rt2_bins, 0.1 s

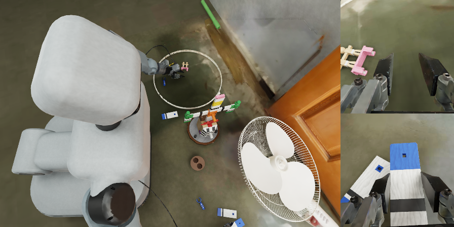R 514 -374 55, 62 30 -72, 43 -90 0, 40. L 280 624 65, 78 18 -60, 14 -98 -12, 33. Camera 159 -190 1290, 1 38 -93, 100 -3 0

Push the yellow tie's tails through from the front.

0 128 128 128 128 128 128 255 113 138 127 124 129 138 171
